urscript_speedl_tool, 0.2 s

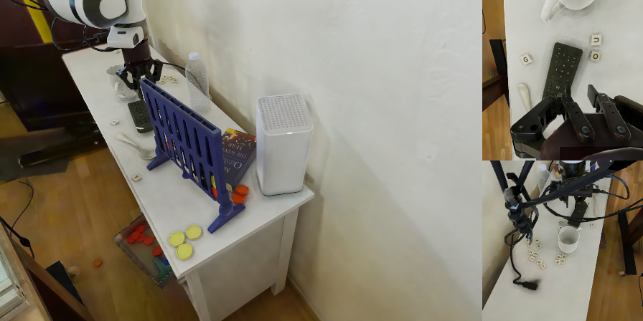R -305 476 804, -3 100 -3, 75 5 66, 34. Camera 556, -2 69 72, 100 3 0

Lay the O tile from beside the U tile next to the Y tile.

speedl(in_tool([0.074, 0.054, -0.006, -0.06, -0.10, 0.17]), a=5)
rq_move(157)
